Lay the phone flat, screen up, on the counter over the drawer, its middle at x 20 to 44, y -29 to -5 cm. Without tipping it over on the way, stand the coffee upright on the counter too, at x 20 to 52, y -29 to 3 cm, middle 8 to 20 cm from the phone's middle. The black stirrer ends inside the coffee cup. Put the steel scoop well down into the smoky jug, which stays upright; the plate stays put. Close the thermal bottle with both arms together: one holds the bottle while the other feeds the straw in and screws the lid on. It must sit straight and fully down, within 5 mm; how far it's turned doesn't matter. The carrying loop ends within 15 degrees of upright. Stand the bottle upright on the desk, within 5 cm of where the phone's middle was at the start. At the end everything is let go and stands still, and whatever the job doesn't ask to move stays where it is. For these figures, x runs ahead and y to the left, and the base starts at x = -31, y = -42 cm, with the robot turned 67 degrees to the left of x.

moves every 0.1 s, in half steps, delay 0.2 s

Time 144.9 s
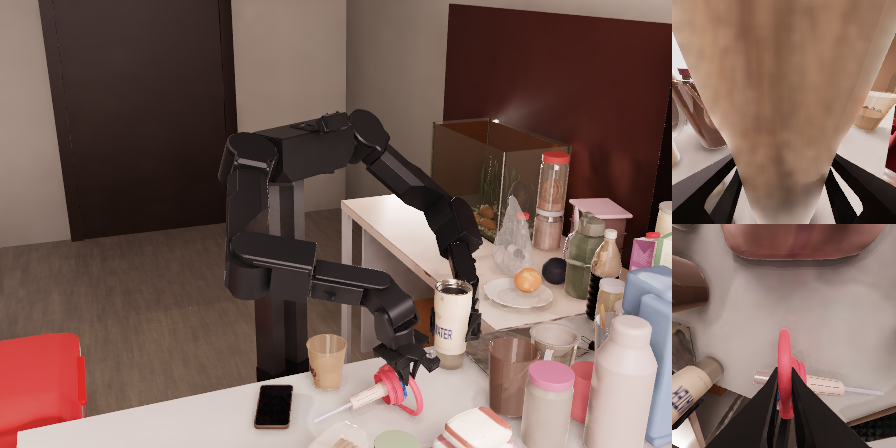C519 R535693566520597511420522444013e455621570 L564695616465501406406500535076e586655728

hold
R500488497500500500490
R500476500
R501454501499498499488
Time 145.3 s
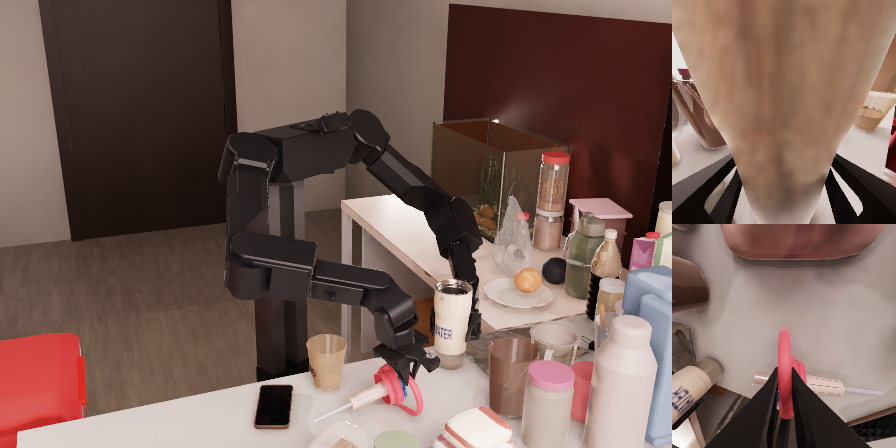C519 R535693566519597511420522444013e455621570 L564695616465501406406500535076e586655728

R510428505499496496488
R535398517505494482488
R550386527511494471490
R557384538516492464490
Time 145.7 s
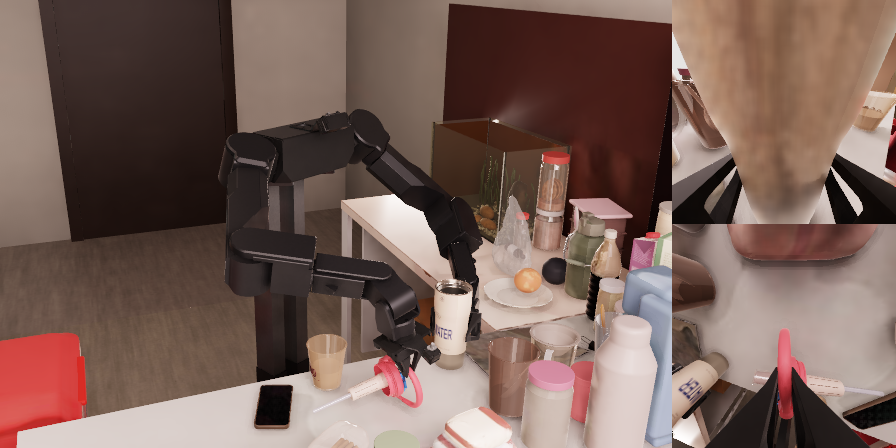C519 R536687566520597512420523444013e455618569 L564695616465501406406500535076e586655728

R558382539516490461490
R554380538514490462490
R551380537514490462490
R549376539513490461490
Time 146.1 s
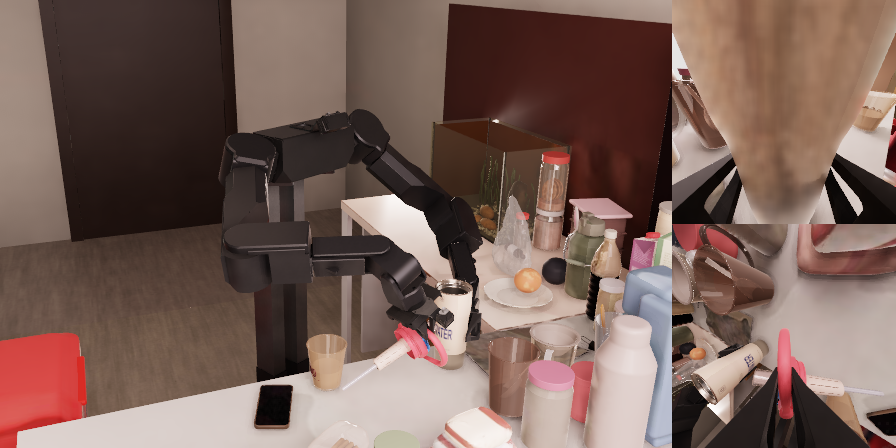C519 R546667573539589525429546446013e452616568 L564695616465501406406500535076e586655728

R548378543513490461490
R542378546513488461490
R542378551513486461490e517526506
R539380554514486462490e525536509
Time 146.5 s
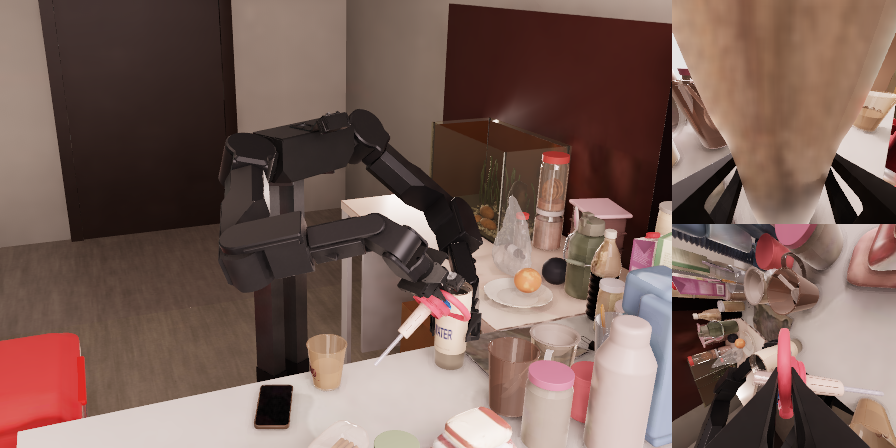C519 R554647577559573535445567451013e451617568 L564695616465501406406500535076e586655728

R536386559516486461490
R523404558518484464490
R519398550517486465490
R518402552517486465490e543550520
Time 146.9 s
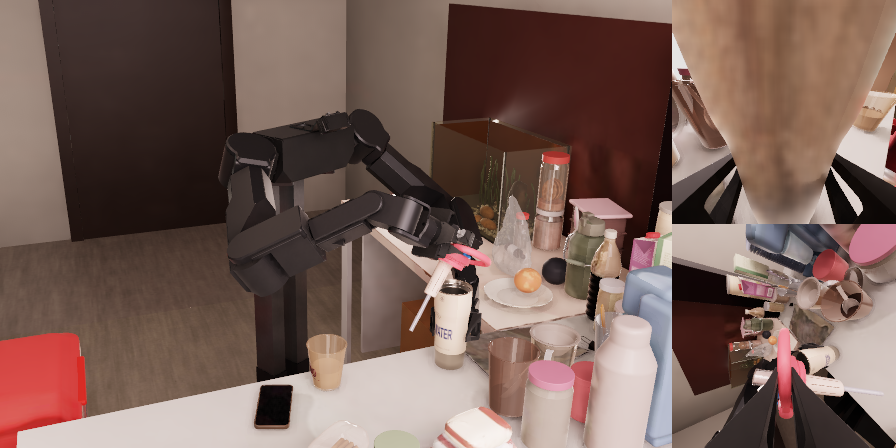C519 R562624584573552545468584455013e455622570 L564695616465501406406500535076e586655728

R516408556517484465490e556562528
R516430567523480466490
R510448567522478468490
R504474548518486478490
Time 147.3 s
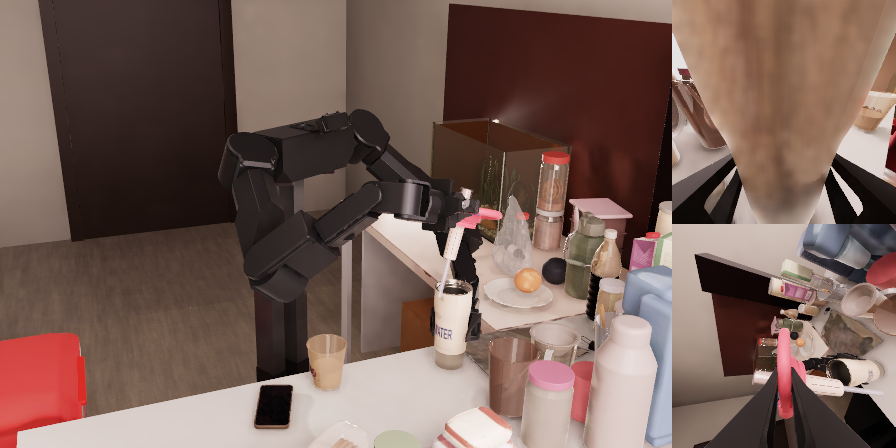C519 R566606591578528556492593465013e462630573 L564695616465501406406500535076e586655728

R503494538512490486490e537558537
R499498534507490490490e537556537
R501488537510490488490
R497488532506492489490
